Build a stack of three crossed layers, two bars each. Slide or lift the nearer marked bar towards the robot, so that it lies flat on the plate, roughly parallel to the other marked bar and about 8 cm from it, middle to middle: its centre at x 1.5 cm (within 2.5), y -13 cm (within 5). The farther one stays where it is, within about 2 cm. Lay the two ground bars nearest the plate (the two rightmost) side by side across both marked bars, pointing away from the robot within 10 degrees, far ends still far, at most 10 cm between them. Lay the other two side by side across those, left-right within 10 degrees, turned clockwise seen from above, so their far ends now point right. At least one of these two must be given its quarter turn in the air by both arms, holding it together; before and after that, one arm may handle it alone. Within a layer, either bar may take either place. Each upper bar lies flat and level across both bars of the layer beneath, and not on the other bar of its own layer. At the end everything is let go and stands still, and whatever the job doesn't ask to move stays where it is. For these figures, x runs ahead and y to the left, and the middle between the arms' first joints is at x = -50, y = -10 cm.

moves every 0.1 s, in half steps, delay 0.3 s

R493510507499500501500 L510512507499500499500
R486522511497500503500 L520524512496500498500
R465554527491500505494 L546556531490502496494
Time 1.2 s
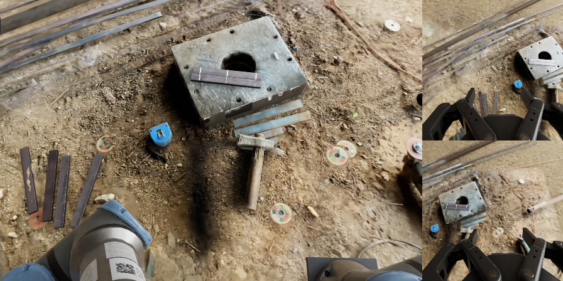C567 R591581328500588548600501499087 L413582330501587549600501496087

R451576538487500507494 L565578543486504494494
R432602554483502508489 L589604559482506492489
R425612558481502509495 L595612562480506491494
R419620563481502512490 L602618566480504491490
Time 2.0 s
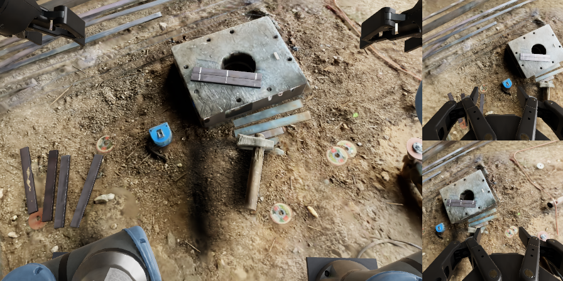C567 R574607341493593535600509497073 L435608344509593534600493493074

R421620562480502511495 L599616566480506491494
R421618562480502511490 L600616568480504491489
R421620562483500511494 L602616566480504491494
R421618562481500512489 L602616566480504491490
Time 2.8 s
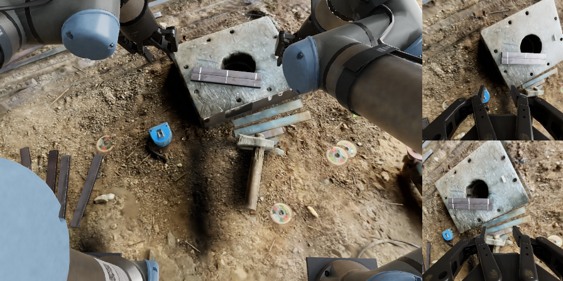C567 R546651364480597512597521493051 L471650368521597509597480490052

R468546525493500504500 L543548528490502496500
R487518510 L518520510
R493510504 L508510506
hold
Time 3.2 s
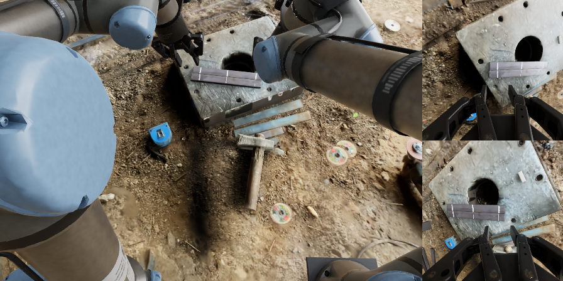C567 R536666372475597504596525490045 L485666377525597499596475490045

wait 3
R499512501 L500512500
R497524500 L503524500
R494550500500502500500 L504550502500502500500
R493568498 L507566502
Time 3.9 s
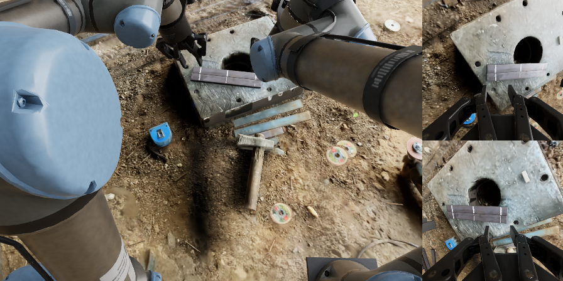C567 R534669373475597503596526489044 L487668378526597497596474489044

R493566498 L506564500
R496552498500502500500 L506550497500502500500
R499534499 L503534497
R500528500 L504528499
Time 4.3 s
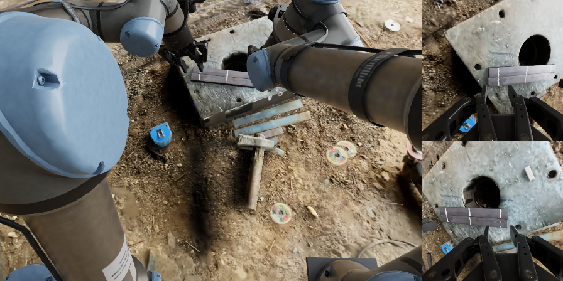C567 R533677373474597503596526489044 L488677379526597497596474489044

R494514500 L507514499
R492508500 L511508497
R489502500 L513502496
R489500503 L511502497
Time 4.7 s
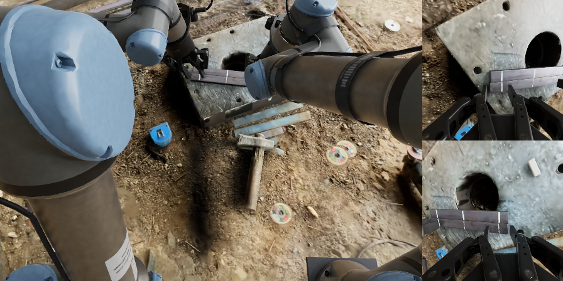C567 R532684373474597504596526488044 L488683379526597496596474488044

R491496503 L509498497
R494494500 L506494497
R493490490 L505492487
R492488480 L503488477
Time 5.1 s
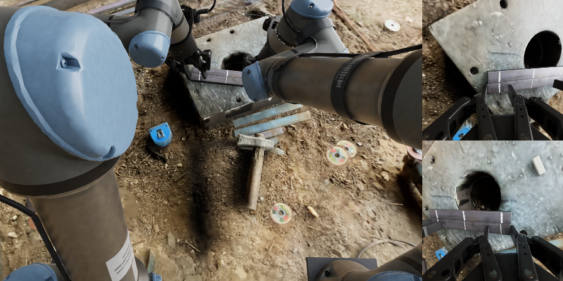C567 R531684373475597503596526488044 L490684378526597496596474488044

R490488463 L501492460
R488492453 L500494450
R487494449 L500498445
R487496452 L498498449
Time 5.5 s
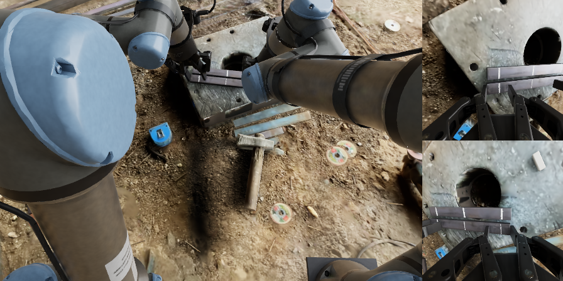C567 R531684370475597503596525487044 L489683376525597496596474488044

R488500464 L500502462
R489502474 L501504472
R492500491 L505504487
R493496496 L506500494
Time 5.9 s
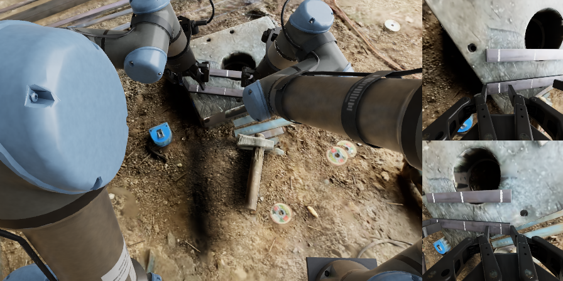C567 R530684361475597503596525487044 L488683367525597496596474488044

R493496501 L507498499
R493496501 L507498499
R493496501 L506498497
R493496501 L506498497
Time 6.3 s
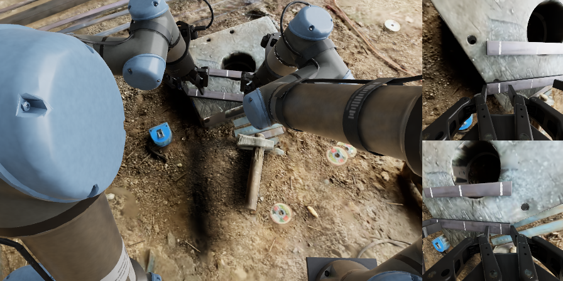C567 R529685359475597503596525487044 L488684364525597496596474488044

R493496501 L507498499
R493496501 L507498499
R503496500 L497498500
R511496500 L489498500
R516480499 L484484501
R516466499 L487472501
R523426498 L492456500
R532400502 L493450498500500503500
R568378507 L471448478500500506500
R596380511 L453454459500500508500
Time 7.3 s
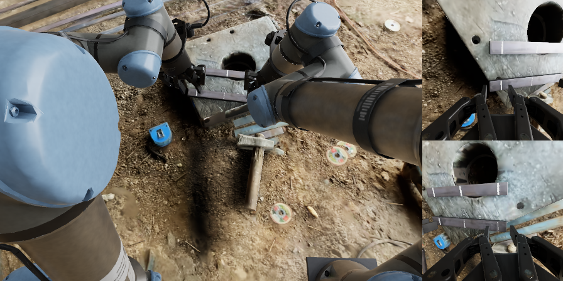C567 R532681359475597503596526488044 L486681364526597496596474488044

R627390514 L418472426500502511500
R637402516 L400486407500502511500
R633420517 L384496392498502513500
R623424516 L382496391498500510500
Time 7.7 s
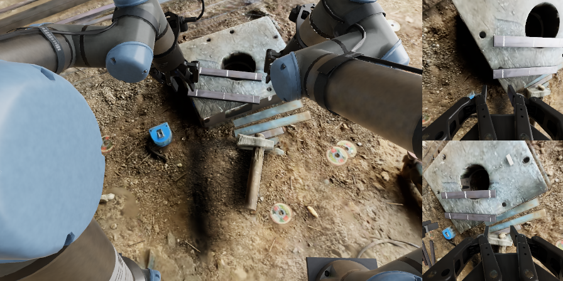C567 R545661360475597503596526488044 L480673360522597496597477488044

R587446511 L382498391497500511500
R561460509 L382498391500502511500
R525484503 L384498392498502513495
R511490503 L382498391498502513495
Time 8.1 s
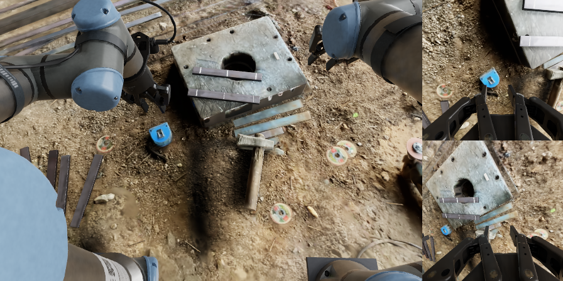C567 R565648362474597503596526488044 L462672343516599495598484487044

L382498391497500511494
L382498391500502511500
L387504395500502511500
L392510398498502513500
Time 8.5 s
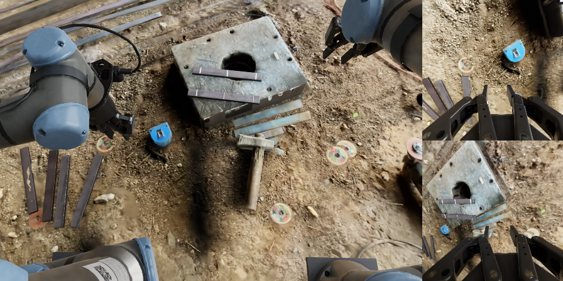C567 R573643363474597503596526488044 L438671321508599493599491486039

L418538423497500508500
L441562443
L472566474
L488552487
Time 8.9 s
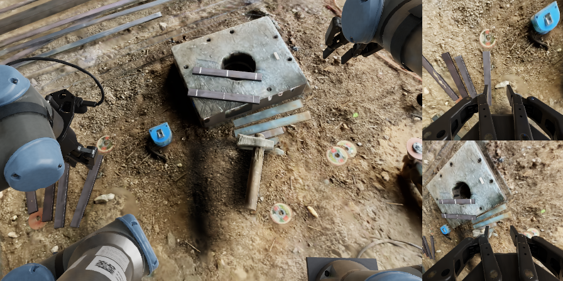C567 R573643363474597503596526488044 L418673303500600492599498485038

L500526497
L500512497
hold
hold
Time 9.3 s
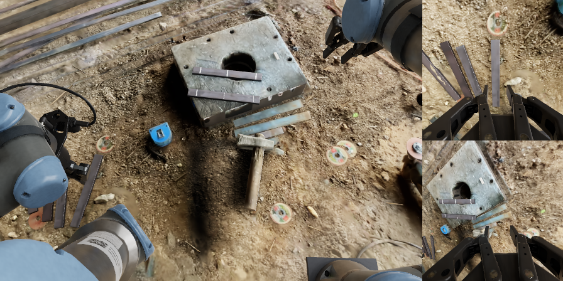C567 R573643363474597504596526488044 L413683297500600492599499486038

hold
L500516503
L500528508
L501558516499498499500
L501576521499496496500
L502576517497496494500
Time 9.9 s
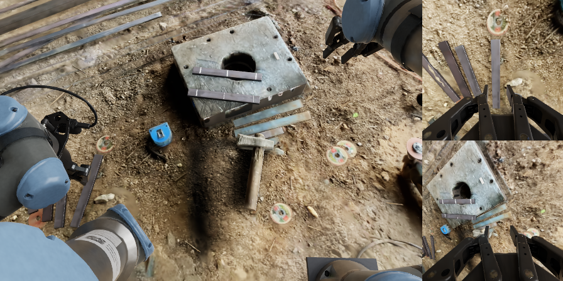C567 R573643363474597504596526488044 L412685298500600492599499486038

L501556513
L501536504
L501528501
L501516499
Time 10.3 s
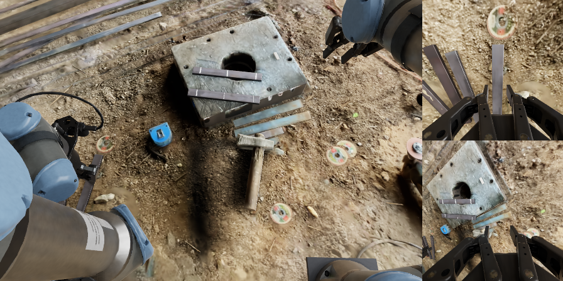C567 R573643363474597504596526488044 L412697301502600491599497488038

L500508500
L503502500501500499494
L504500499501500499494
L504500499500500500461
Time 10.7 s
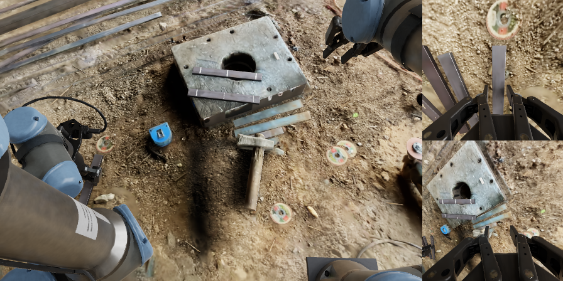C567 R573643363474597504596526488044 L413701301502600490599497488038

L501498501500500500467
L500484500500500500468
L499468501500500500475
L501430504501498501475
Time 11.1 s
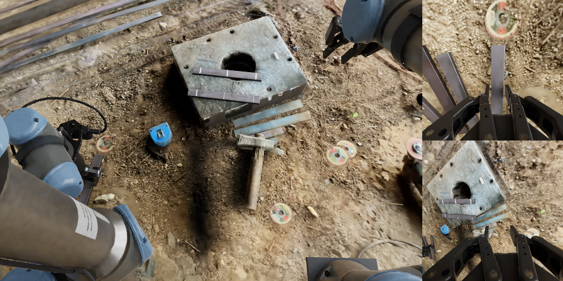C567 R573643363474597504596526488044 L413702301503600491599496488028

L505406509501498501475
L535386528
L557388545504500502490
L596416569
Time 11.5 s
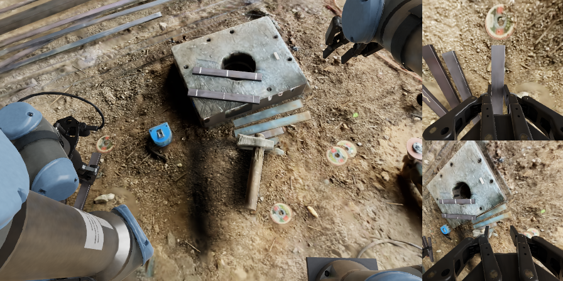C567 R573643363474597504596526488044 L413694301503599490599496488025

L614448582504498502490
L632480592503498500490
L631488594504498502490
L631492594
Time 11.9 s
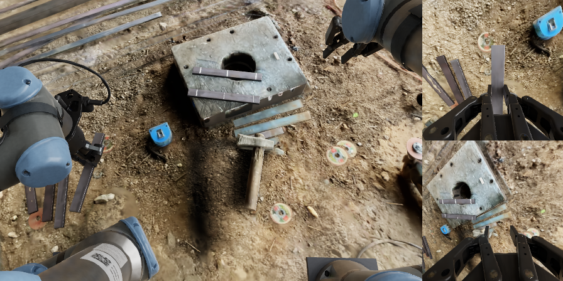C567 R573643363474597504596526488044 L422677307502600492599497489025

L631490594504498502490
L632492592
L632492592
L632492592503498500490
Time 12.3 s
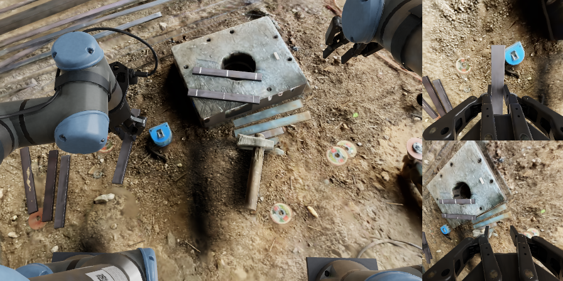C567 R573643363474597504596526488044 L446674324501600494599498490025

L632492592
L632492592504498502490
L632492592
L632492592504498502490
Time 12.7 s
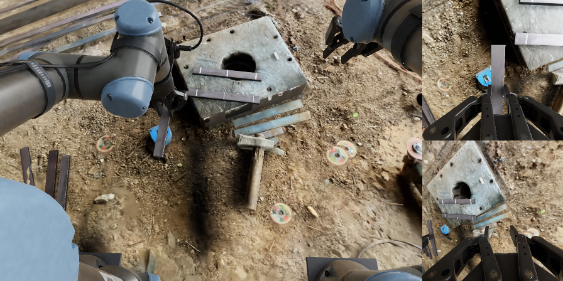C567 R573643363474597504596526488044 L472672343501600496600499491025

L632492592
L629494589
L625496585503500500490
L599520566
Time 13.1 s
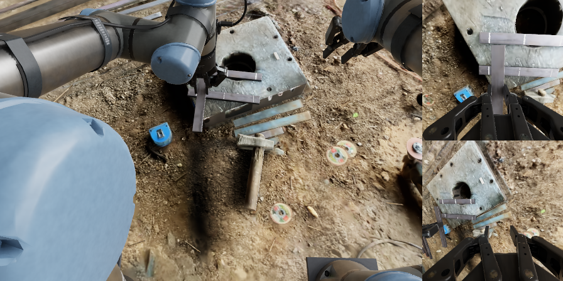C567 R573643363474597504596526488044 L496671360500600498600500492025

L574544551
L536556526
L519546515
L504524502
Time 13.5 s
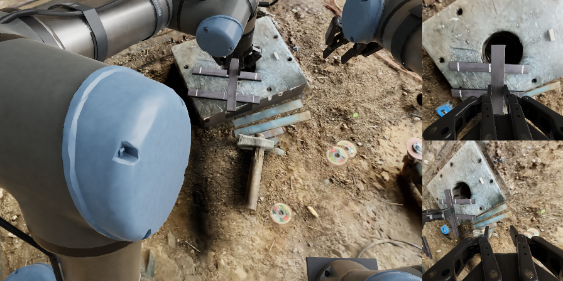C567 R573643363474597504596526488044 L516671373500600500600500492025

L503512500
hold
hold
hold
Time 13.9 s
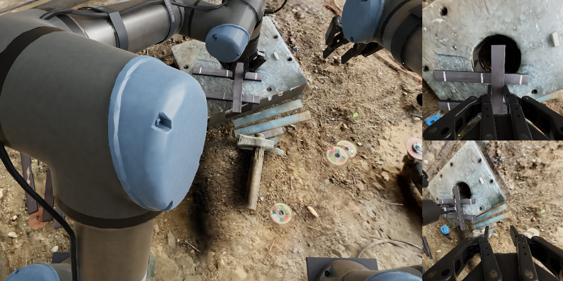C567 R573643363474597504596526488044 L520680377500600499600500492025

hold
L501504499
L500510500
L500516500
L500518500
L499512499
L499506499
L500502500500498500514
